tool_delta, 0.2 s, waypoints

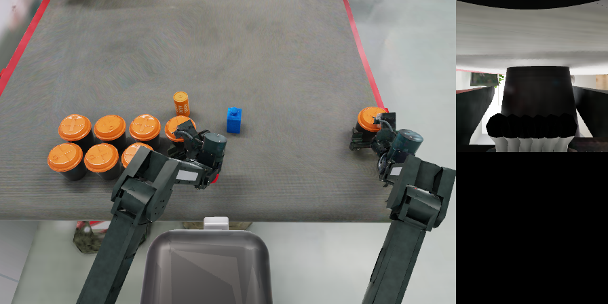R 468 816 628, -9 35 93, -100 -1 -9, 87. L -132 814 583, -53 34 77, -82 0 -57, 67. Camera 842, 1 84 55, 100 -2 0

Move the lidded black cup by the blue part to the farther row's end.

R500501500500500499501 L502501500499500501489
